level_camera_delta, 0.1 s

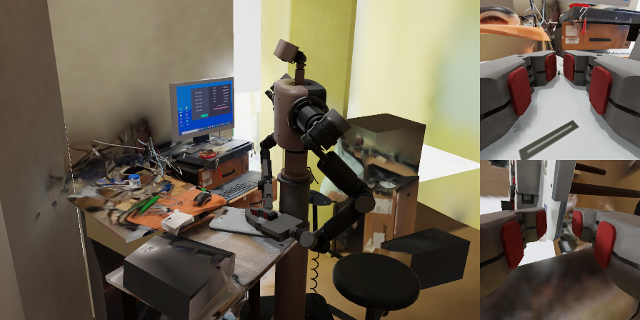R 130 900 1779, 0 47 -88, -1 88 47, 43. L 39 874 1719, -66 5 75, 75 0 66, 19. Camera 919, 0 34 94, 100 0 0

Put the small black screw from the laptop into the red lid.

R500500500500500500503 L499501502500500500501
